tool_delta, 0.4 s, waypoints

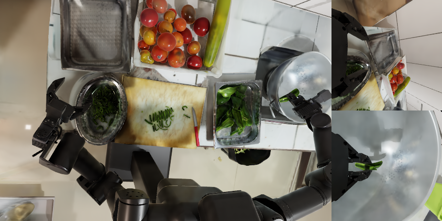R 1018 1057 -78, 38 90 19, 59 -9 -80, 25. L -105 922 1, 42 59 69, 86 -2 -51, 103. Camera 1195, 25 96 -12, 97 -25 0

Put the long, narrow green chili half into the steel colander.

R492501531499500500494
